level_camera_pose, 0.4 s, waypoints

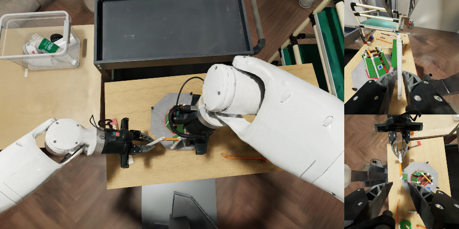R 44 549 81, -27 95 -15, -2 15 99, 36. L -70 645 61, 81 59 -2, 7 -13 -99, 9. Camera 861, 0 97 24, 100 0 0
R511637270473595485498515599036 L482661265581559498507487401009

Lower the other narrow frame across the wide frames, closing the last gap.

R511637270473595485498515599035 L487661265583555495506482402000
